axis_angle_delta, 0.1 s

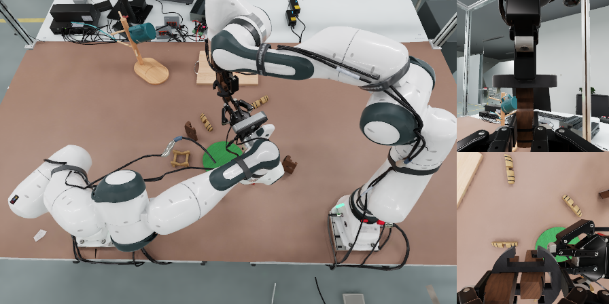R 360 3 366, 1 0 -100, -86 -51 -1, 83. L 346 -5 313, 85 49 16, 50 -87 3, 21. Camera -281 -27 1123, 44 2 -90, 2 -100 -1

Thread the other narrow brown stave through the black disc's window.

right rotation: 0.46 -0.05 0.88 0.1; gripper: 4.4
left position: -0.3 0.1 2.1; rotation: 0.96 0.29 0.04 1.4; gripper: 0.0
